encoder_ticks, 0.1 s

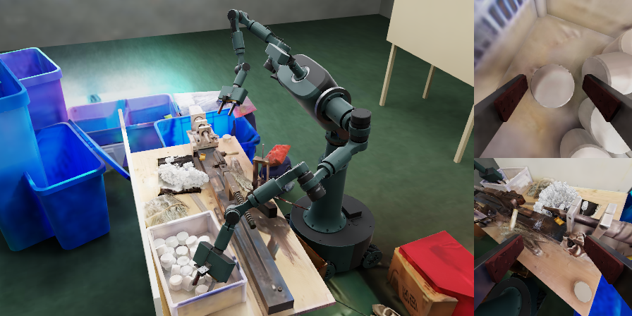R joints 75 34 82 135 -57 -38 -28, 320 -306 232, 61 49 -62, 49 -85 -20, 66. L joints -35 64 45 -37 -96 32 -53, 710 579 43, 52 26 -82, 44 -90 0, 60. Camera 928 1533 1268, -29 -77 -56, -94 35 0
2899,2431,2977,3586,1398,1621,1727,66,1652,2778,2561,1622,955,2409,1449,60

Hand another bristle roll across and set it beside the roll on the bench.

2899,2431,2977,3586,1398,1621,1727,66,1664,2790,2555,1655,928,2416,1482,60
